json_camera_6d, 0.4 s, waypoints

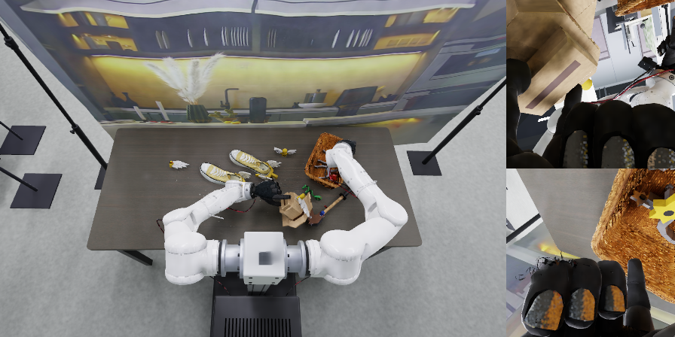R 436 -67 1403, -12 43 90, -64 66 -40, 56, tips -19 -120 208, -10 -188 202, 2 -128 109, 15 -127 98, 24 -125 89. L 143 139 1273, 72 61 33, 69 -57 -44, 40, tips -22 133 195, -12 179 190, -18 123 105, -6 123 92, 0 126 80. Camera 1347, 2 -47 -88
{"right": {"position": [0.436, -0.067, 1.403], "rotation": [0.761, 0.618, -0.196, -0.638, 0.659, -0.399], "gripper": 0.056, "thumb": [-0.019, -0.120, 0.208], "index": [-0.010, -0.188, 0.202], "middle": [0.002, -0.128, 0.109], "ring": [0.015, -0.127, 0.098], "little": [0.024, -0.125, 0.089]}, "left": {"position": [0.143, 0.139, 1.273], "rotation": [0.084, -0.544, 0.835, 0.691, -0.572, -0.442], "gripper": 0.040, "thumb": [-0.022, 0.133, 0.195], "index": [-0.012, 0.179, 0.190], "middle": [-0.018, 0.123, 0.105], "ring": [-0.006, 0.123, 0.092], "little": [0.000, 0.126, 0.080]}}

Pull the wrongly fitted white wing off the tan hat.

{"right": {"position": [0.373, -0.012, 1.344], "rotation": [0.873, 0.475, 0.114, -0.308, 0.717, -0.626], "gripper": 0.036, "thumb": [-0.003, -0.133, 0.204], "index": [0.001, -0.175, 0.197], "middle": [0.002, -0.128, 0.109], "ring": [0.015, -0.127, 0.098], "little": [0.024, -0.125, 0.089]}, "left": {"position": [0.143, 0.139, 1.273], "rotation": [0.084, -0.545, 0.835, 0.691, -0.572, -0.443], "gripper": 0.000, "thumb": [-0.022, 0.133, 0.195], "index": [-0.012, 0.180, 0.190], "middle": [-0.018, 0.123, 0.105], "ring": [-0.006, 0.123, 0.092], "little": [0.000, 0.126, 0.080]}}
